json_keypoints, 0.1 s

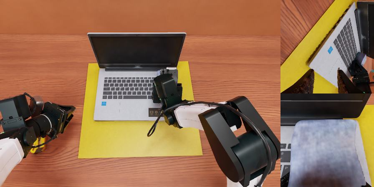R 469 -88 27, 77 0 -63, 0 -100 0, 54. L 325 240 101, 63 -42 -66, 55 -35 76, 30. Camera 52 1 753, 47 1 -88, 1 -100 -1
{"right": {"points": [376.0, -87.7, 103.2, 469.0, -50.7, 27.6, 468.9, -124.3, 27.2]}, "left": {"points": [249.8, 290.6, 179.5, 339.0, 231.2, 119.9, 311.3, 249.0, 81.9]}}

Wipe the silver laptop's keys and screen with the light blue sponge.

{"right": {"points": [373.2, -107.2, 114.1, 463.6, -75.7, 35.1, 464.0, -139.1, 35.7]}, "left": {"points": [249.9, 290.6, 179.7, 339.0, 231.5, 119.8, 311.4, 249.2, 82.1]}}
